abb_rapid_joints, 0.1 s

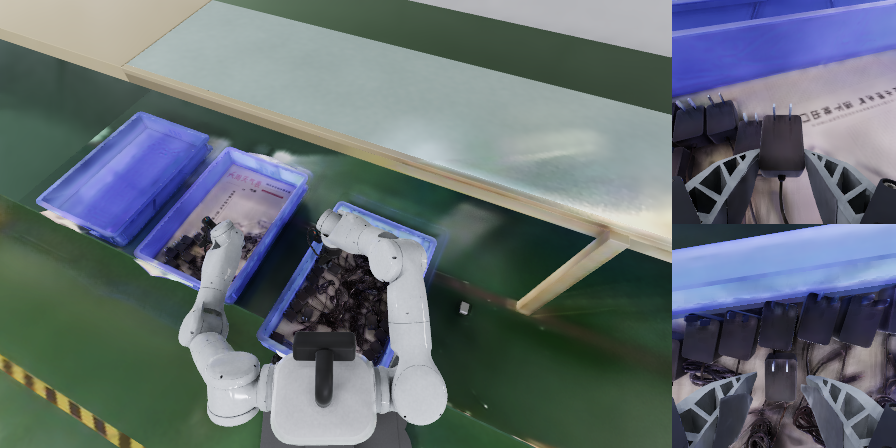R joints -157 93 121 -68 122 46 20, 482 -6 73, 2 7 -100, 82 -58 -2, 42. L joints 47 -55 -61 -63 -80 27 64, 606 482 67, 49 55 -68, 74 -67 -2, 32. Camera -118 -21 1251, 55 0 -84, 1 -100 1
T_ROB_R: MoveAbsJ [-157.4,93.1,121.2,-68.3,121.7,45.6,20.0], vmax, fine, tool0;
T_ROB_R: g_MoveTo 42.2;
T_ROB_L: MoveAbsJ [47.0,-54.9,-60.5,-62.5,-80.2,26.8,63.6], vmax, fine, tool0;
T_ROB_L: g_MoveTo 32.2;

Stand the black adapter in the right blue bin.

T_ROB_R: MoveAbsJ [-151.6,92.3,119.5,-69.6,133.2,47.8,18.9], vmax, fine, tool0;
T_ROB_R: g_MoveTo 41.5;
T_ROB_L: MoveAbsJ [50.5,-49.9,-63.7,-76.2,-80.4,35.1,65.1], vmax, fine, tool0;
T_ROB_L: g_MoveTo 19.3;
